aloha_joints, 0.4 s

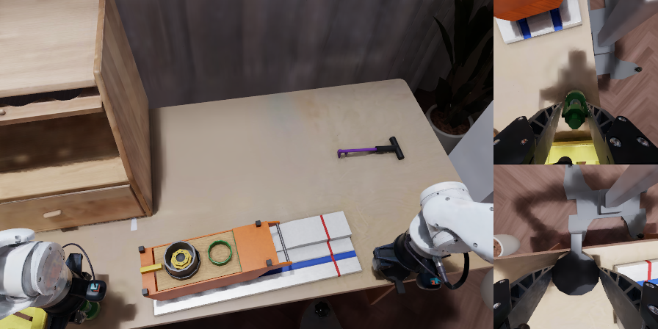R joints 20 -9 -55 -107 -49 -43 39, 296 -369 23, -1 0 -100, 10 100 0, 69. L joints -28 -27 66 -117 -22 28 -40, 297 291 45, 1 0 -100, -99 15 -1, 36. Camera 88 -12 817, 54 -8 -84, -14 -99 0
[-0.489, -0.479, 1.159, -2.036, -0.385, 0.490, -0.704, 0.42, 0.344, -0.165, -0.968, -1.874, -0.857, -0.752, 0.675, 0.81]

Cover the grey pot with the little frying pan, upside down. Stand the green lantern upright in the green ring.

[-0.489, -0.479, 1.159, -2.036, -0.385, 0.490, -0.704, 0.00, 0.421, -0.233, -0.928, -2.088, -0.491, -0.498, 1.095, 0.33]
